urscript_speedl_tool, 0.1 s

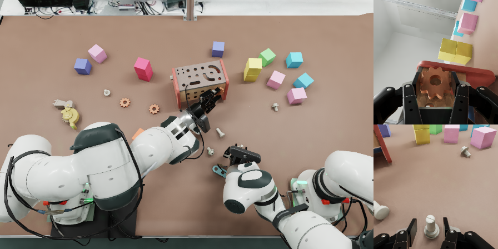R 247 1006 255, 26 63 74, 94 0 -33, 45. L 145 926 498, 76 -8 64, 20 97 -12, 51. Camera 1040, 0 94 35, 100 0 0

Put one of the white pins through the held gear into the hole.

speedl(in_tool([0.003, 0.004, -0.002, 0.00, 0.00, 0.00]), a=5) # right
rq_move(127) # right
speedl(in_tool([0.000, 0.000, 0.000, 0.00, 0.00, 0.00]), a=5) # left
rq_move(224) # left
